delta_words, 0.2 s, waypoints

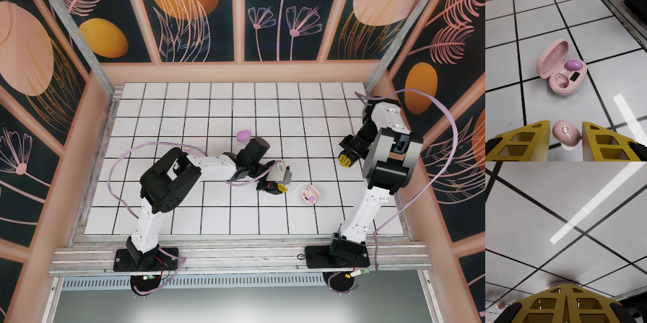R 358 870 472, -29 92 -26, 65 -1 -76, 0. L 146 886 395, 83 52 -20, -29 9 -95, 19. Camera 953, 0 88 48, 100 0 0

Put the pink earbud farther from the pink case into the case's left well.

R right 0 tipaway 0 L right 25 up 16 near 2 tipaway 5 cw 8 tipright 8 close 4
